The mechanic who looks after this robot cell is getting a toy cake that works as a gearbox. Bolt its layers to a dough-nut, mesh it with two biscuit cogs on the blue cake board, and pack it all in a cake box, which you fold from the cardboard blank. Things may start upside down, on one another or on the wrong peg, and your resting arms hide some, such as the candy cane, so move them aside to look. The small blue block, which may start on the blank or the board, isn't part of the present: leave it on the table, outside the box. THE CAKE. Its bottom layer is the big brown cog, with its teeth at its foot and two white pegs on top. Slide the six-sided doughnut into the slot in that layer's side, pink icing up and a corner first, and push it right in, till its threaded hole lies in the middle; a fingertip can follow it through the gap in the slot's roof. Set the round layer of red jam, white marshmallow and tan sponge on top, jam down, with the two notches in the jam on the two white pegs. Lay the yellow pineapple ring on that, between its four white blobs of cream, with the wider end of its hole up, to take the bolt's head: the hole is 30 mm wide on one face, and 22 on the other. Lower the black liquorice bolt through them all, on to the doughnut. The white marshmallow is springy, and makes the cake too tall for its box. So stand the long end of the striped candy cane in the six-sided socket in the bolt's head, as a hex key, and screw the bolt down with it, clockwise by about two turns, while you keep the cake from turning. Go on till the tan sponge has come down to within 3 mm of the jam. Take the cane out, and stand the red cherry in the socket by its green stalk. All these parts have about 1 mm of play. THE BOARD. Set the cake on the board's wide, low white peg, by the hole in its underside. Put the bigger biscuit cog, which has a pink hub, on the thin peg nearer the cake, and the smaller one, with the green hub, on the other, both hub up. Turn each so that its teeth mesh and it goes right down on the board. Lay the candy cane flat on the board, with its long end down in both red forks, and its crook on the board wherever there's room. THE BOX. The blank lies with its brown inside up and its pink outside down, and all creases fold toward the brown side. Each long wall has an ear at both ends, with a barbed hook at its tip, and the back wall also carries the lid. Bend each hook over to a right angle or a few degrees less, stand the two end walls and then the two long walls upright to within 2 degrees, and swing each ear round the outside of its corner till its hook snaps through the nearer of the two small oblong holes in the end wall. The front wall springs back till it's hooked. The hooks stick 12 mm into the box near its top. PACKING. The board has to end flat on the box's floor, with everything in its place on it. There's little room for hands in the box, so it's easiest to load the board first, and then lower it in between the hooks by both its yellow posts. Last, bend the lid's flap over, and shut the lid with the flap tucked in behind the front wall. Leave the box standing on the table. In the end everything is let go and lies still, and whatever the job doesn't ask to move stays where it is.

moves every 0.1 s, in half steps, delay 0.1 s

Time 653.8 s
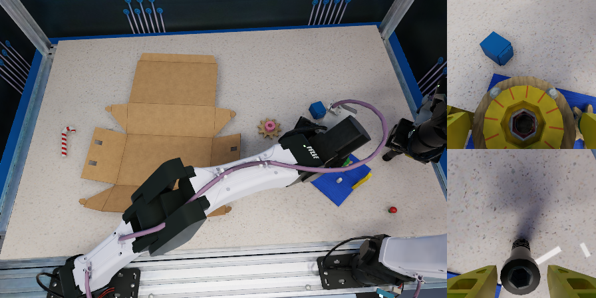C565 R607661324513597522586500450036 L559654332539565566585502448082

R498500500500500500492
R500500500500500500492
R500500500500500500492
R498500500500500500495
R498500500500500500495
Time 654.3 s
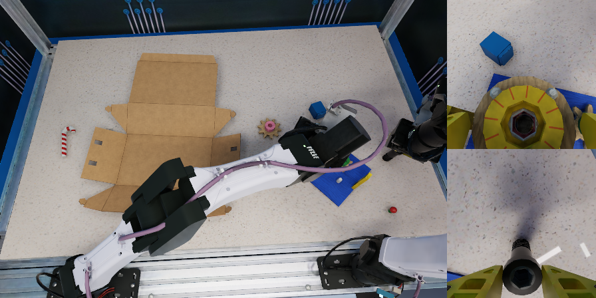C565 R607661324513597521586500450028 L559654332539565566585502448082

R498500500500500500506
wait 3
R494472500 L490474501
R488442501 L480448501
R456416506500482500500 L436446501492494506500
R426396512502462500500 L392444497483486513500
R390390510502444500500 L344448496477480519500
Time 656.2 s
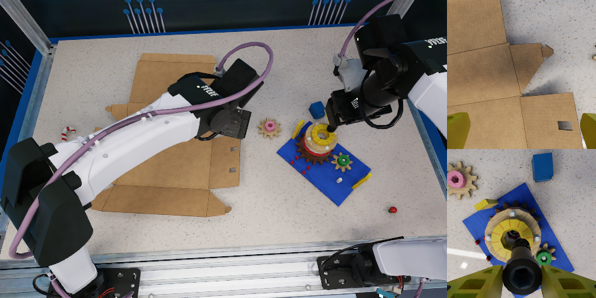C565 R561634332495597525597499524028 L489645338498587549597513481082

R488508491498492502500 L309520450453486516500
R490508491498494502500 L311520445450486505500
R490502493498494502500 L317518443450488497500
R488494499502494504500 L325518443449488491500
R488492501502494504500 L335522440449490489500
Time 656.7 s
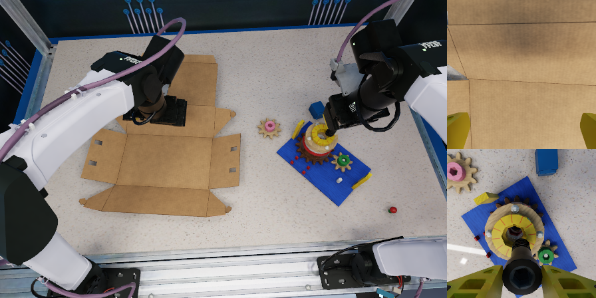C565 R561637330495597523597499525028 L451646340486594531599515499082

R488492501502494504500 L343526438447492485500
R488492501502494504500 L349526436447494483500
R488492501502494504500 L353526439447492479500
R488492501502494504500 L359528447447492477500
R490492501502494502500 L365530449447492475500
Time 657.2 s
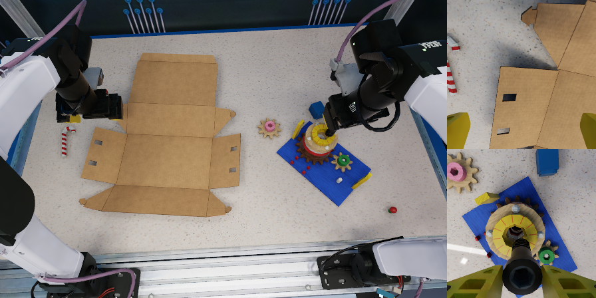C565 R560637330495597523597499525028 L417648339487598512598511514082

R492492500 L369528447447492473500
R496492502 L391538443446494471500
R498492502 L413550440446494469500
R500492502 L465584438448500467500
R498492502 L503612440450504466500
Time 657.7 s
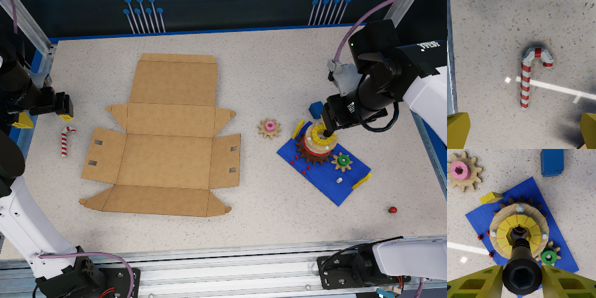C565 R559637330494597523596500527028 L381656340494599490596509528082

R498492502 L529584440458508470500
R500492502 L536546450469508474500
R500492502 L534510456479506479500
R498492502 L534498458483504479500
R498492502 L534500458483504481500
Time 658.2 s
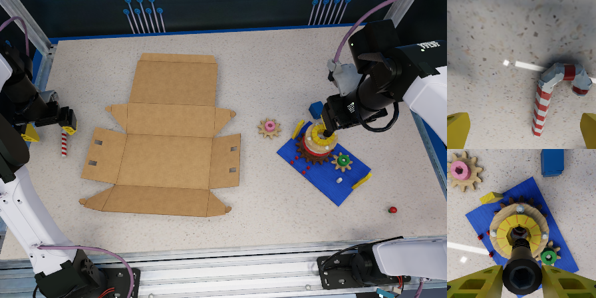C565 R559636330494597523596500527028 L379669337499598478596507527082

R500492502 L534500458483504481500
R500492502 L534500458481504481500
R500492502 L534500458481504481500
R500492502 L534500458483504481500
R500492502 L534500458483504481500
R500492502 L534500458481504481500
R500492502 L534500458481504481500
R500492502 L534500458483504481500
R500492502 L534500458483504481500
R500494502 L534500458481504481500
R500496500 L534500458481504481500
L534500458483504481500
L534500458483504481500
L534500458481504481500
L534500458481504481500
L534500458483504481500
L534500458483504481500
L534500458481504481500
L534500458483504481500
L534500458483504481500
R498508500 L534500458481504481500
R496518502502500500500 L534500458481504481500
R494526504 L534500458483504481500
R492534506504500498500 L534500458483504481500
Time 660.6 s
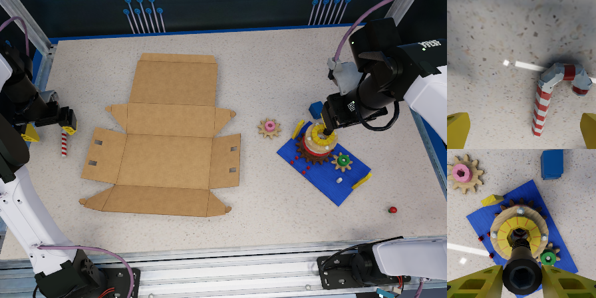C565 R559636331493597524596500528028 L379669337499598478596507527082

R494532504 L534500458481504481500
R498524504 L534500458481504481500
R502516504 L534500458483504481500
R504514502 L534500458481504481500
R504516500 L534500458481504481500
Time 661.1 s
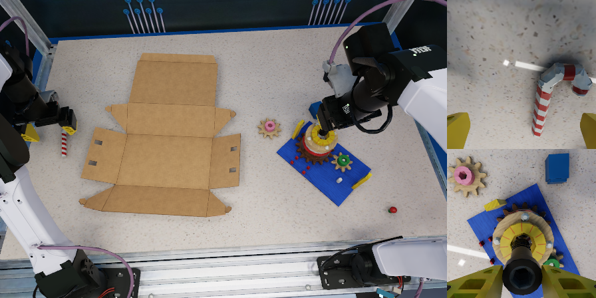C565 R557638331493597525596500529028 L379669337499598478596507527082

R504516498 L534500458483504481500
R504516498 L534500458483504481500
R504516498 L534500458481504481500
R504516498 L534500458481504481500
R504516498 L534500458483504481500
R504512498 L534500458483504481500
R502506500 L534500458481504481500
L534500458481504481500
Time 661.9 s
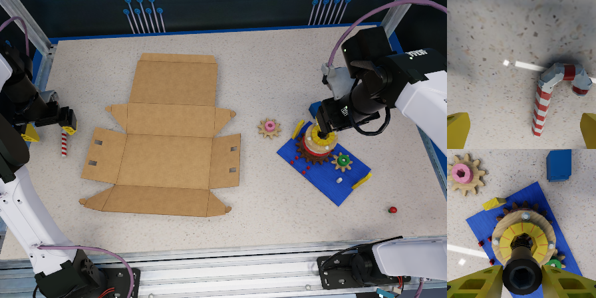C565 R557640331493597524596500529028 L379669337499598478596507527082

L534500458483504481500
R504502500 L534500458483504481500
R506502500 L534500458481504481500
R506502500 L534500458481504481500
R506500500 L534500458483504481500
R504500500 L534500458483504481500
R504500500 L534500458481504481500
R506500500 L534500458481504481500
R506500500 L534500458483504481500
R504500500 L534500458483504481500
R506500500 L534500458483504481500
R506500500 L534500458481504481500
R508502500 L534500458481504481500
R510502499 L532498458481504481500
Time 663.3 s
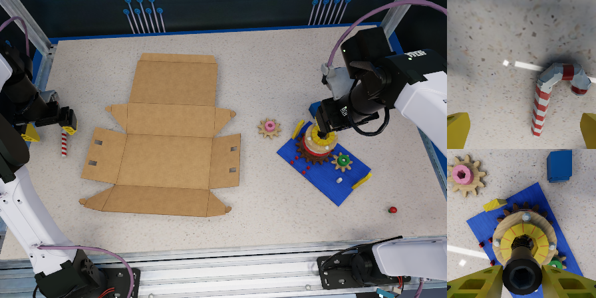C565 R557640331493597525596500529028 L379669337500598478596506527082

R510502501 L532498458481502481500
R510502501 L530500458481502483500
R508500502 L530500458483502483500
R508500502 L528500461483502483500
R508500502 L528500461483502483500
R510500501 L528500461483502485500
R508500502 L528500461483502485500
R508500502 L528498461483502485500
R508500502 L528500461483502485500
R510500501 L528500461483502485500
R510500501 L528500461483502485500
R506500500 L528500459483502485500
R506500500 L528500461483502485500
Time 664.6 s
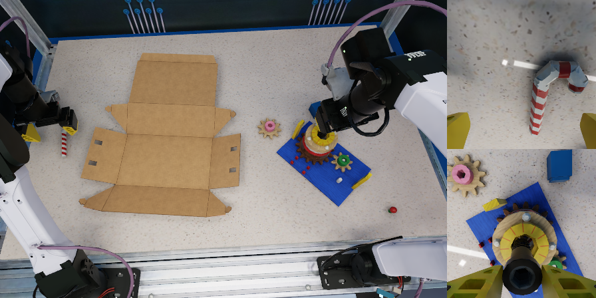C565 R557640331493597525596500529028 L379669337501598478596505526082

R506500500 L524496463483502487500
R508500500 L520494469485502487500
R506500500 L520494469485502489500
R506500500 L521494471487502489500
R506500500 L519494471487500489500
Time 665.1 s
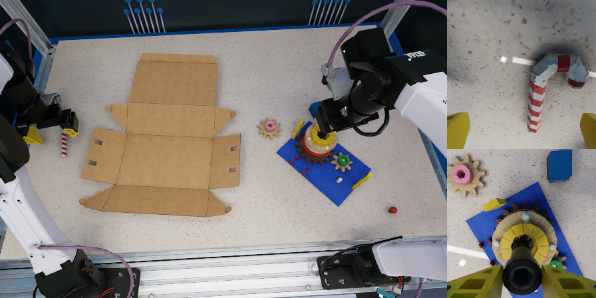C565 R557640331493597525596500529028 L380670336502597476597504526082

R506500500 L519494471487500489500
R506500500 L519494471487500489500
R506500500 L519494473487502489500
R506500500 L519494473487502489500
R504500500 L517494475488502491500
R504500500 L515496477490500493500
R504500500 L513496479490500493500
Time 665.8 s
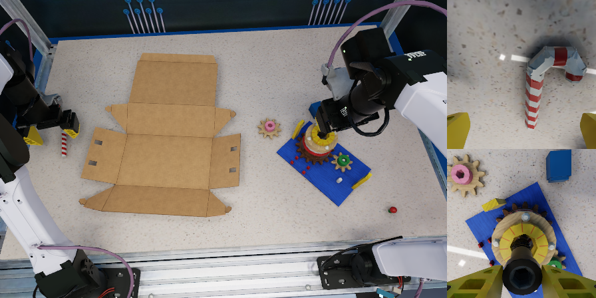C565 R557640331493597525596500528028 L381669335504597475597503525082

R504500500 L513496479492500492500
R504500500 L513496479492500492500
R506502500 L513496481492500492500
R506502500 L513496479492500492500
R506502500 L513496479492500494500
R506502502 L513496479492500494500
R506502502 L513496479492500494500
R504500502 L511496481492500494500
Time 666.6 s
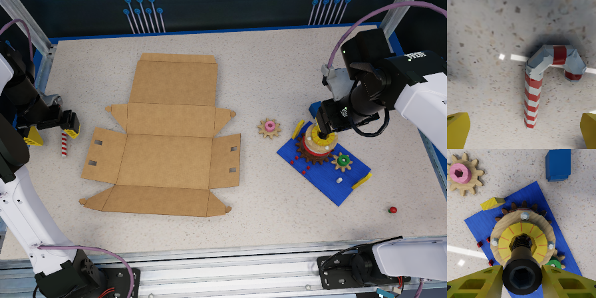C565 R558641331493597525596499529028 L381669334504597474597502525082

R504500502 L511496481492500494500
R504500502 L509496482492500494500
R504500502 L509496484492500494500
R504500502 L509496484492500494500
R504500502 L509496484494500494500
L509496486494500494500
L509496486494500494500
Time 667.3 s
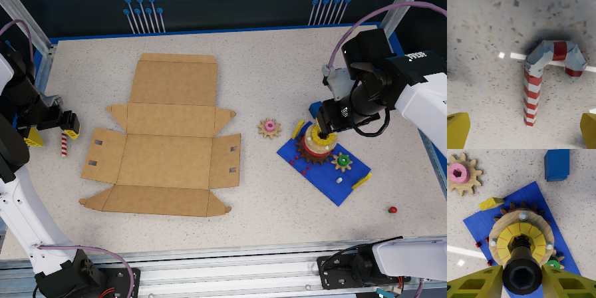C565 R558641331494597525596499529028 L382669334505596473597502525082

L509496486494500494500
L509496486494500494500
L509496486494500494500
L507496488494502496500
L506498492
L504498496
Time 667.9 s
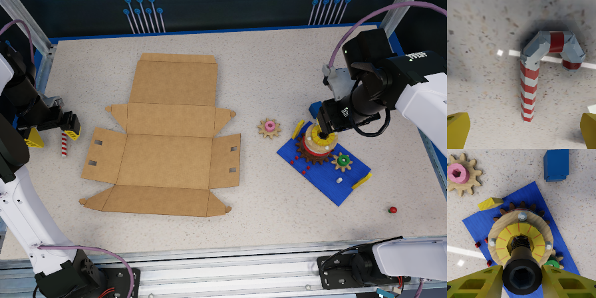C565 R558641331494597525596499529028 L383669333507596472597501525082

L502500498
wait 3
R500504500
R500510500
R500512500
R500514502
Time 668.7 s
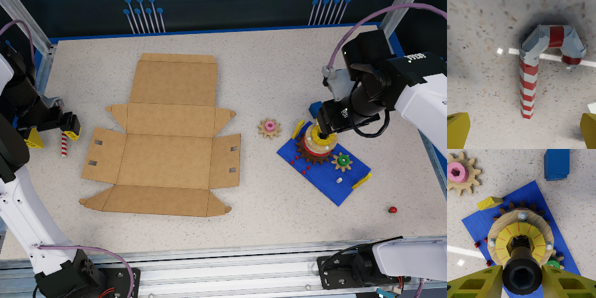C565 R558641331494597525596499529028 L383669332507595471597500525082

R500512502
R500506502
hold
hold
R498510502
R498518502
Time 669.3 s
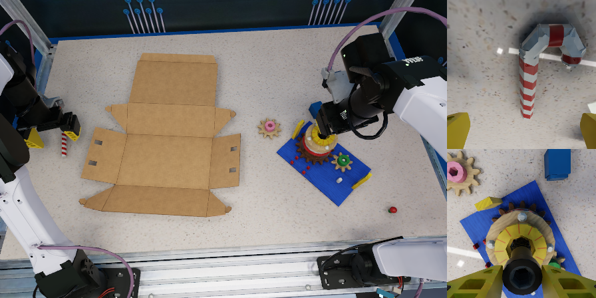C565 R558643331494597525596499528028 L383669332507595471597500525082

R498524502
R498524502
R498520502
R498520504
R498520504
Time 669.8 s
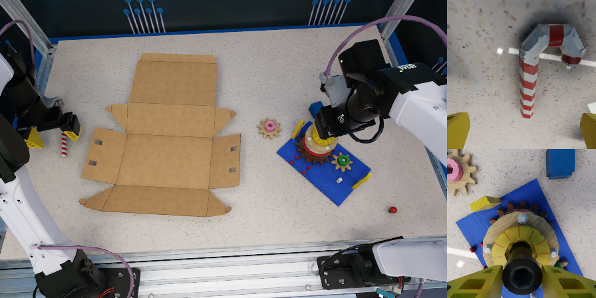C565 R558647331494597525596499528028 L383669332507595471597500525082

R498520504
R498516504
R498512504
R498508504
R498508502
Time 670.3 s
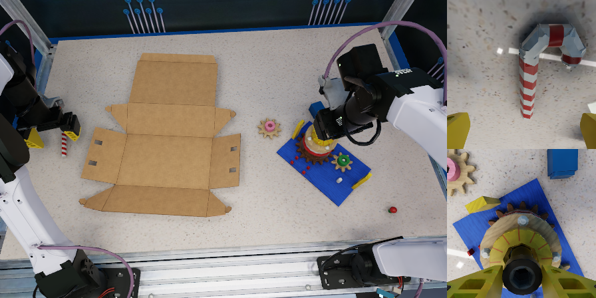C565 R558649331493596526596499528028 L383669332507595471597500525082

R498508500
R498508500
R498508500
R498508500
R498508500
R498506500
R500506502
R500506500
R498506500
R498506500
R500506500
R500506500
R500506500
R498506500
R500506502
R498506500
R498506500
R500506500
R500506500
R498506500
R498506500
R498512502
R498516502
R500522502
R498526502
R498526502
R498528500
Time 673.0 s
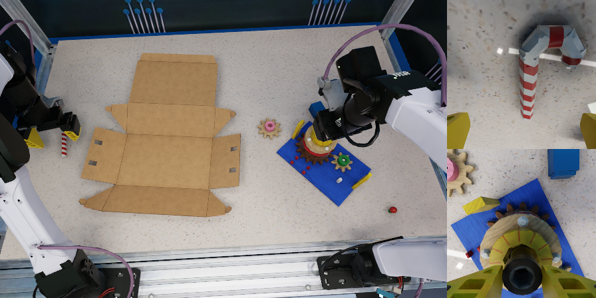C565 R558650331493596526596499528028 L383669332507595471597500525083

R498524502
R498516502
R498504504
hold
hold
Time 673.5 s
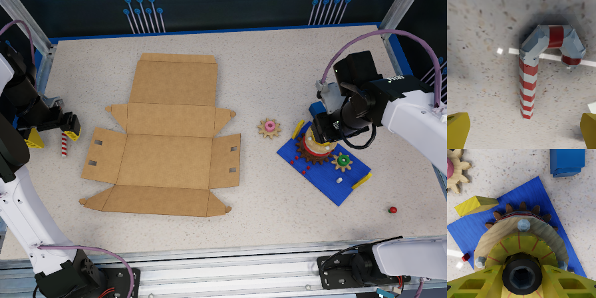C565 R558653331494596526596499528028 L383669332507595471597500525083

hold
hold
R500502500498500500528
R500502500498500500528
R498500498498500502517
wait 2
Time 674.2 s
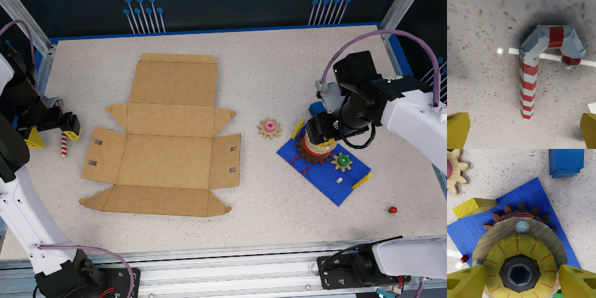C565 R558653332494596526596498528055 L383669332507595471597500525083

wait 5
L502508498500500500495
L502516496500500500495
L504520496500500500490
L504520496500500500490
L502524500502500502490
L500526504504500502490
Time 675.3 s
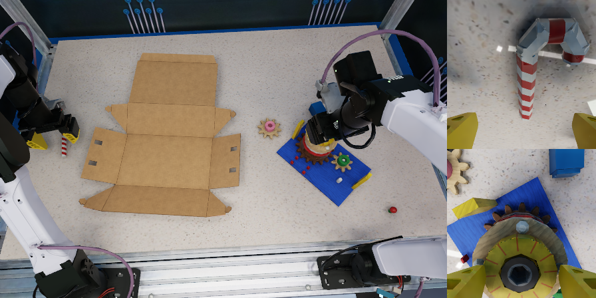C565 R558653332494596526596499528055 L384670331508595469597500525069

L498530504504500502490
L498530506504500502490
L496526506504500502490
L498522506504498502490
L498518504504498502490
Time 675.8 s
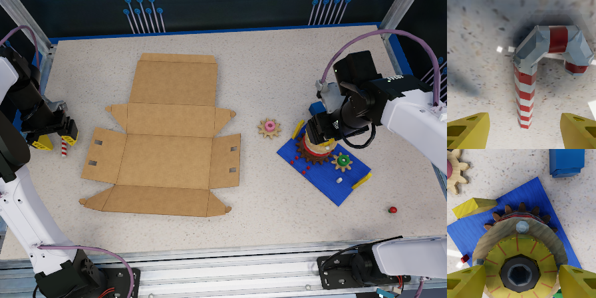C565 R558653332494596526596499528055 L384672331508595469597500524051

L498518504504500502493
L498516502
L498514504
L498514504
L498514504
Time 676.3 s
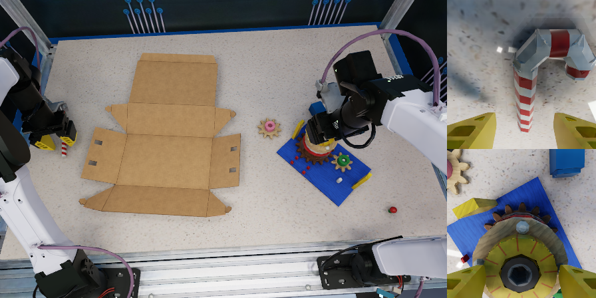C565 R558653332494596526596499528055 L384672331507595470597500524043

L498514504
L498514504
L498514502
L498514502
L498510504
L498506506
L498506504
L498506504
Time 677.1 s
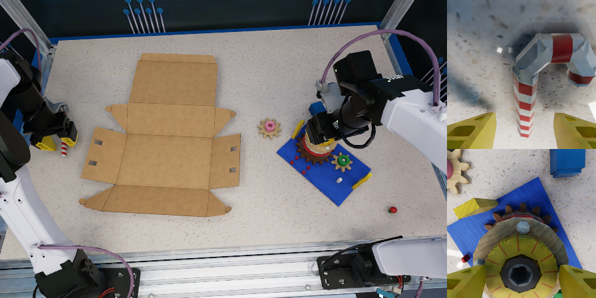C565 R558653332493596525596499528055 L384674331507595470597500524043

L498506504
L498504504
L498504504
L498504504
L498504504
L498504504
L498504502
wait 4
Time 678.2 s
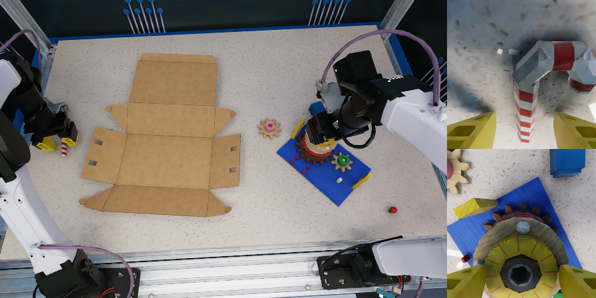C565 R558653332493596525596499528055 L384674331507595471597500524043

hold
L500498500500498500494
L500498500500498500494
L500498500500498500488
L500498500500500500488
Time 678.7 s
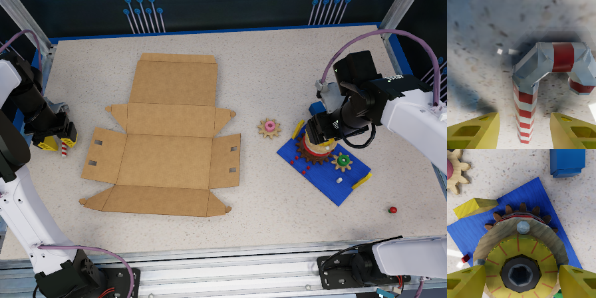C565 R558653332493596525596499528055 L384675331507595471597500524037

L500498500500500500488
L500498500500500502488
L500498500500500502488
L500498500500498500490
L500498500500498500492
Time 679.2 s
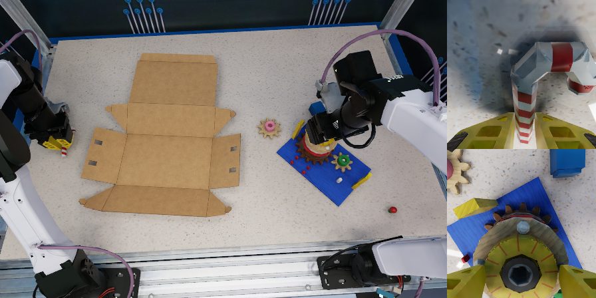C565 R558653332493596525596499528055 L384675331507595471597500524013

L500498500500498500493
L498498500500498500494
L498498500500498500495
L498498500500498500495
L498498500500498502504
hold
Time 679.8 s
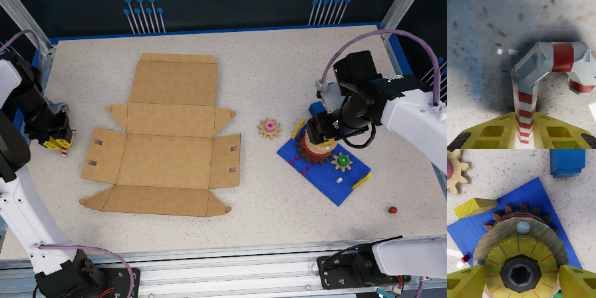C565 R558653332493596525596499528055 L384675331507595471597500524012

hold
hold
R504474500 L500468500
R508448498 L500438500
R537430488502510500500 L522406501514504501500
R567426475502522500500 L544380498528508503500
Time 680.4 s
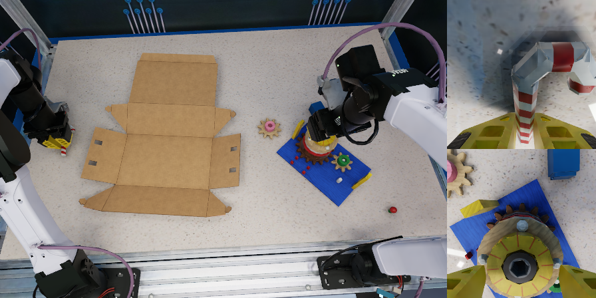C565 R559649333493596526596499528055 L384673332507596471597500524012

R598428455502532502500 L594384493536520496500
R609424444504536502500 L632402501546530490500
R617432442506536502500 L659432516551536481500
R619442440506536502500 L667454524551540475500
R621458440506536502500 L668456530555540473500
